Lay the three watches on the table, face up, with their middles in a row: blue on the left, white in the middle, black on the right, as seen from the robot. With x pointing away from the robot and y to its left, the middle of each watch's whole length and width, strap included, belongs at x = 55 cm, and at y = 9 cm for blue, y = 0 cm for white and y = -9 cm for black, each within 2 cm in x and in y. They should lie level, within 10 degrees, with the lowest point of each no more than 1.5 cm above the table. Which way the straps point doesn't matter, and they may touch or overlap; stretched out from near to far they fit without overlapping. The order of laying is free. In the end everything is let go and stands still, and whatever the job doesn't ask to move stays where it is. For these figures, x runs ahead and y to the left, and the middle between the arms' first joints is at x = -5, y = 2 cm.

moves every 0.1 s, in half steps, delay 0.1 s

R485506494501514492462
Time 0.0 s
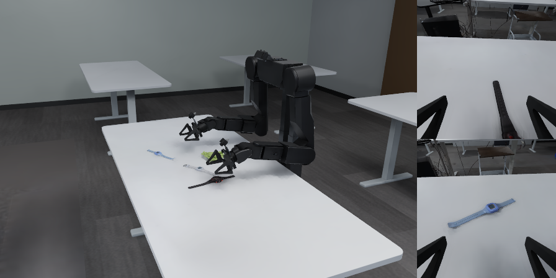C520 R463679747413536466465502594099e572675798 L502678639413536466462497593099e618675674

R467510490499528485461
R456502469493532485474
R452504467494532483495
R457514473494532481500e440500433
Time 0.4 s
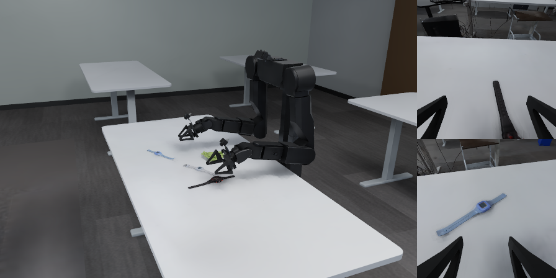C520 R458680746413546484484504599058e568676787 L502678639413536466462497593099e618675674

R459518472496532482500e432494442
R458516463501526481500
R458516465497528480500
R459516461497530480500
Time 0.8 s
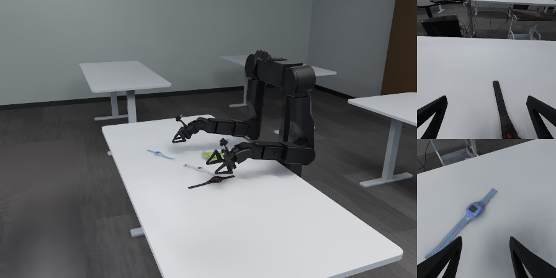C520 R450683744418557504508505600059e556675775 L502678639413536466462497593099e618675674

R461518468497532480500e416472450
R475516482497518486500e432482494
R473512481504510491500
R474516497504520489500
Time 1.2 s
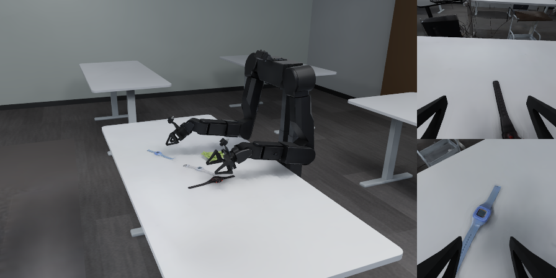C520 R445685738426566516526506596059e543671764 L502678639413536466462497593099e618675674

R469512486503518486500e435470480
R481502482498510493500e448478497
R484504486502504494500
R485510505503510493500
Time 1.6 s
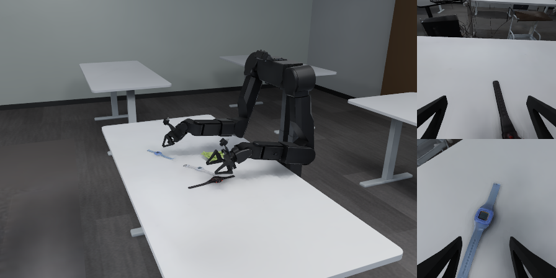C520 R441686736433571523536504593060e534667761 L502678639413536466462497593099e618675674

R478506502503512493500
R478498496501512496500e450474496
R482504496500514494500e449472500
R482504496505508493500
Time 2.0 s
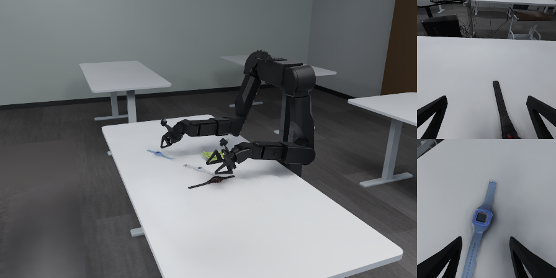C520 R439688735439574528545503589060e529664759 L502678639413536466462497593099e618675674

R483500504503506497500
R490500505
R497504507
R498502506
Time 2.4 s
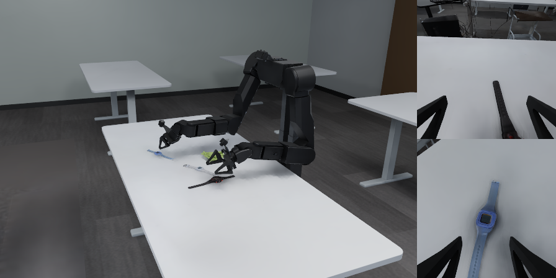C520 R437688734441575530546500589060e525662759 L502678639413536466462497593099e618675674

R498500506
R498500506
R496500505
R496500505
R497498503
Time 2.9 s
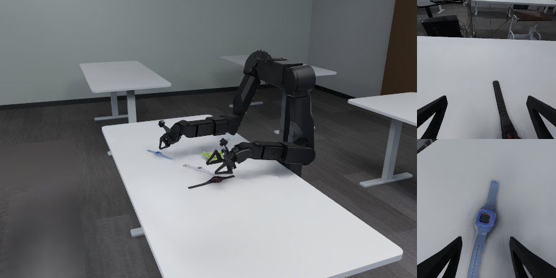C520 R438689734442575531547500588060e525662759 L502678639413536466462497593099e618675674

R497496503
hold
hold
hold
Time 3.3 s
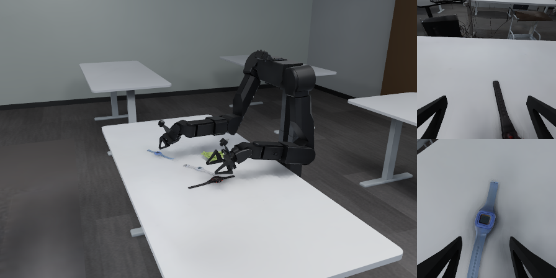C520 R437688735442575531547500588060e524661759 L502678639413536466462497593099e618675674

hold
R485516507
R472528513
R477528517
R485528518
R487526512e480490514
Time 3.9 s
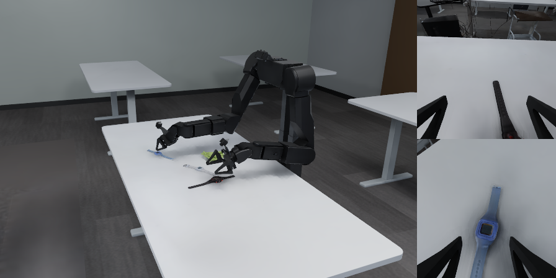C520 R433692736440574531547501588060e522660759 L502678639413536466462497593099e618675674

R488524510e476488512
R484512513506500500500
R491512501
R495514496
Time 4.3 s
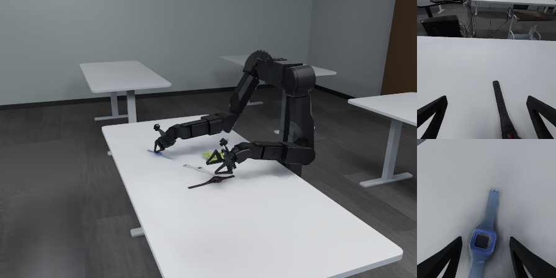C520 R430695739441575532548500588060e519658761 L502678639413536466462497593099e618675674

R497516497
R496516499
R496514499e486492508
R501510498e488494508
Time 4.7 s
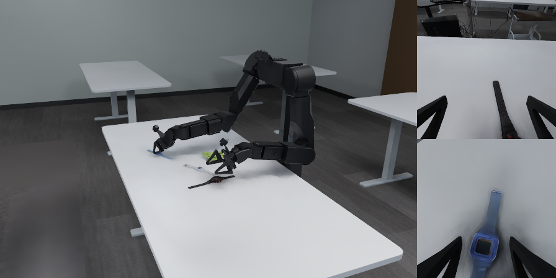C520 R428698739442575531548501588060e517657761 L502678639413536466462497593099e618675674

R496500505506498502500
hold
R502502494
R502500494
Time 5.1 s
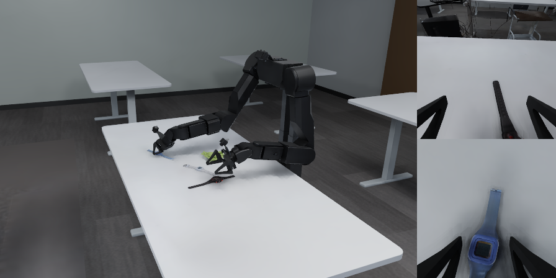C520 R428699740442575531548501588060e516657762 L502678639413536466462497593099e618675674

R502500494
R502500494
R502500494
R502500494
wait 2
R500500500500500500460
R500500500500500500460
R501500498500500500460
R500500500500500500464
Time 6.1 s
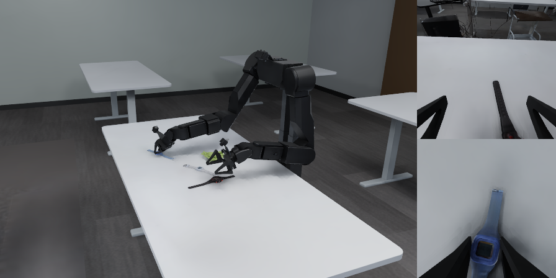C520 R428699740442575531548500588036e516657762 L502678639413536466462497593099e618675674

R502502501500500500465
R500500500500500500465
R502460501
R500416500
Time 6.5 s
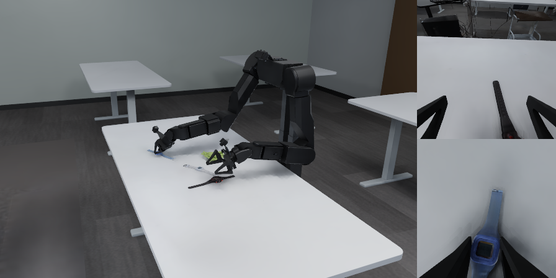C520 R429698740444576532548499588036e516657762 L502678639413536466462497593099e618675674

R490426498499498508490
R482456508498500510490
R493488506
R497492503
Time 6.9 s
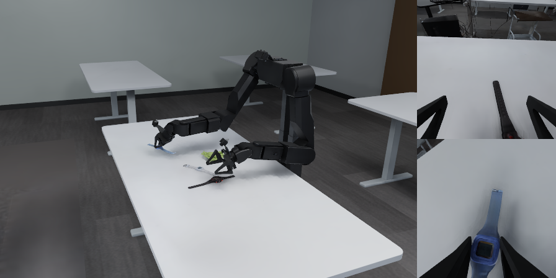C520 R429690739443575532548499588035e514656764 L502678639413536466462497593099e618675674

R496492505
R495492502
R496494505
R497496503
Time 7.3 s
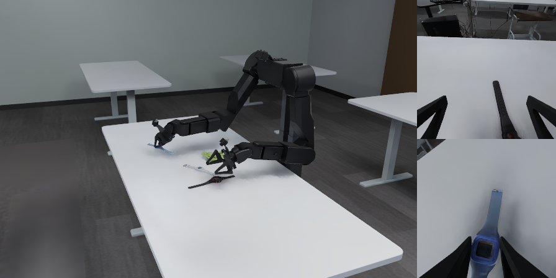C520 R429689739443575532548499588035e514656764 L502678639413536466462497593099e618675674

R497496501
hold
hold
R507498470500488500490
R514498441500476500490
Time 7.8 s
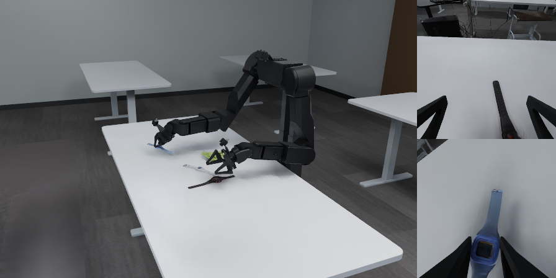C520 R428688739442575531547499588035e514656764 L502678639413536466462497593099e618675674

R515500442501478503490
R523510438500478500490
R530514426500474496490
R529510421499474497490e506502489
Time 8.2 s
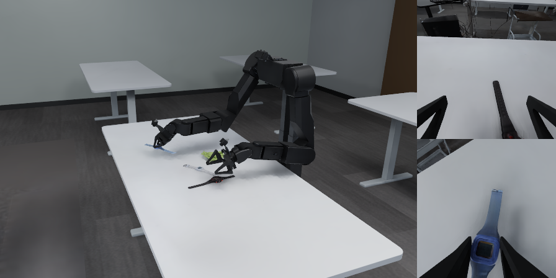C520 R429687731437574524534499594035e515656764 L502678639413536466462497593099e618675674

R529506417498474499490e502500488
R526502420502472501490
R523504432499476497490
R526506424499474497490
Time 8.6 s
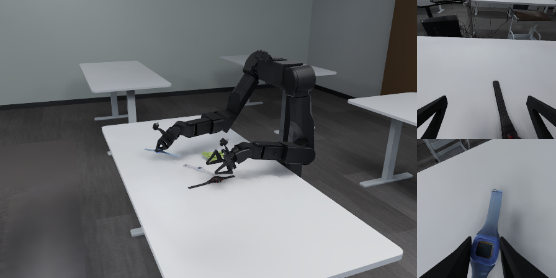C520 R432687718434574512517499599035e515656763 L502678639413536466462497593099e618675674

R530504415498472499490
R529504421499474497490
R530506419497474497490e498492482
R528504419499472497490
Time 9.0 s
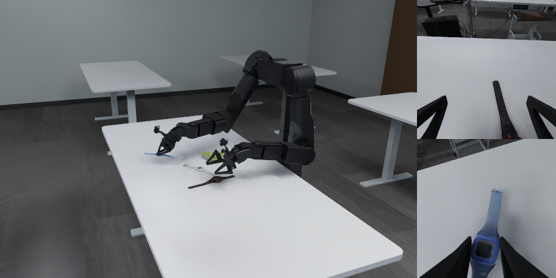C520 R435688705434575500499500600035e515655760 L502678639413536466462497593099e618675674

R520498430502474501490
R515494431500478500490
R525498417498474499490
R527506422501476498490
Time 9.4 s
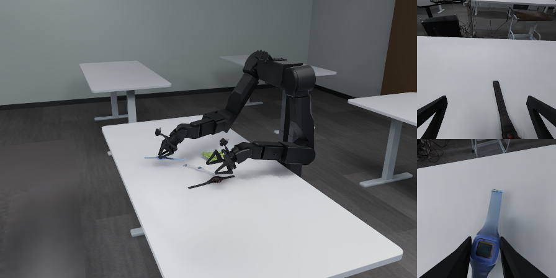C520 R438686692434574487481500598035e514654758 L502678639413536466462497593099e618675674

R527510427501476496490e488480474
R524510424501472496490e482474474
R515502437506476502490
R519512439503478499490
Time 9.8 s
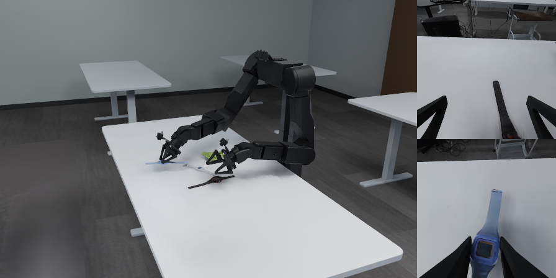C520 R442686678437574475464501593035e512650754 L502678639413536466462497593099e618675674

R527522427501474498490
R527524433501478496490
R520530452503484497490
R512534468503486497490
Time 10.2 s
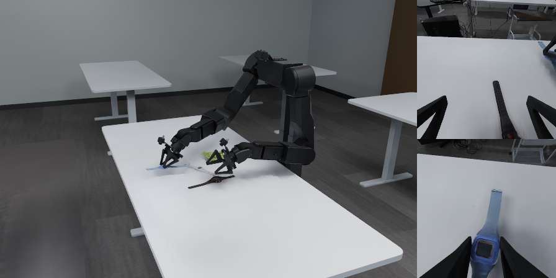C520 R445688667442573465449501586035e510647750 L502678639413536466462497593099e618675674

R514540475504488495490e489480483
R514534480503492497490e489480483
R506524489506494502490
R503524497
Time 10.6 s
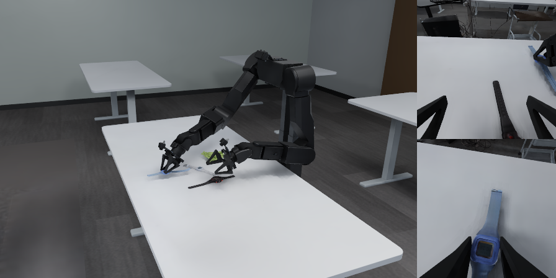C520 R446693662445574461443501582035e509644747 L502678639413536466462497593099e618675674

R507528498
R508526495
R512522490
R513520488
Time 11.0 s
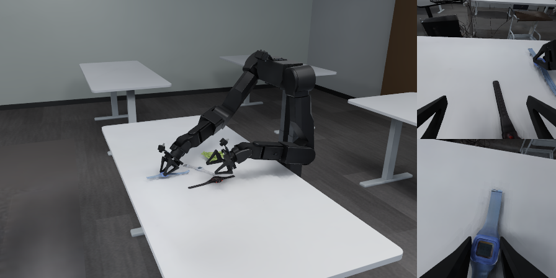C520 R445696664444574462443500582035e509644747 L502678639413536466462497593099e618675674

R511512487
R510508491e497490490
R509502488
R502500494
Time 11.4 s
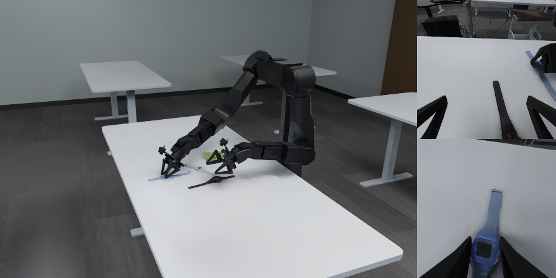C520 R447698662446574461443502582035e509643746 L502678639413536466462497593099e618675674

R503504497
R503506499
R503506499
R503502497
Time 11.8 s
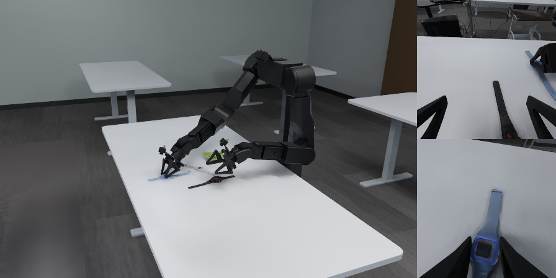C520 R446698662446574461442501582035e508643746 L502678639413536466462497593099e618675674

R504500495
R504500495
R504500495
R503500497
hold
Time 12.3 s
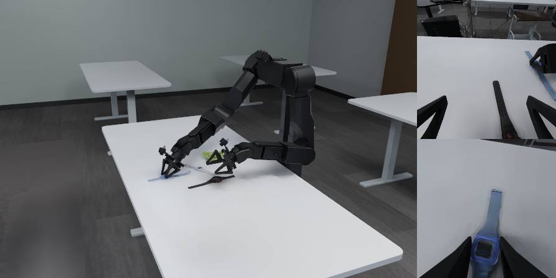C520 R447698662446575461443501582035e508643745 L502678639413536466462497593099e618675674

hold
hold
R500500500500500500518
R500500500500500500518
R500500500500500500517
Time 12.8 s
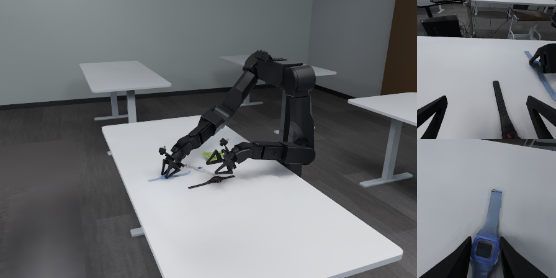C520 R447698662446575461442501582042e508643745 L502678639413536466462497593099e618675674

hold
hold
hold
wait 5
R499472502 L513510522504496491482
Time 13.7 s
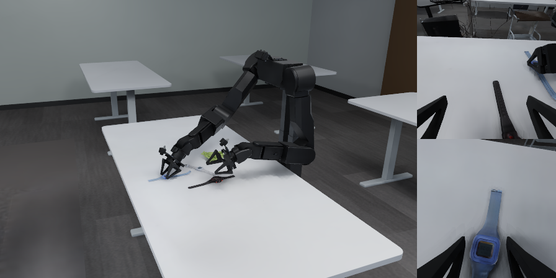C520 R447698662446575461442501582051e508643745 L502678639413536466462497593099e618675674

R500444500 L526522544508490479482
R501424513494496504500 L530522567511490481491
R497430544496498505500 L527520570513492483500
R491450559 L522514549509492486500
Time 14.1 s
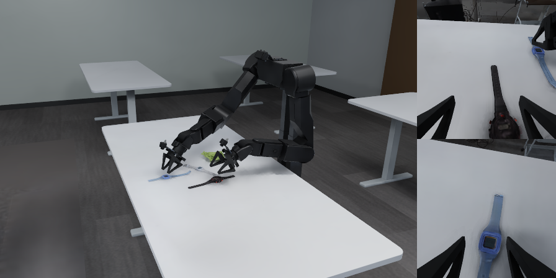C520 R448689662447576462442501582051e507643749 L507682646421549462456499590080e619676681

R504478563 L520512544509494488500e508500518
R513482562 L523514547507494486500e510498512
R511486574 L524516550506496485500
R505490583 L525516541507494488500
